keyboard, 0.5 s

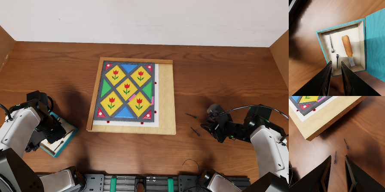R 270 649 183, -51 75 41, 69 7 72, 31. L -358 690 142, -10 99 -10, -70 0 72, 20. Camera 751, 1 90 43, 100 -2 0

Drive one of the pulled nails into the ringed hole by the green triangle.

R> d26 f36 s17 i8 e7 j2
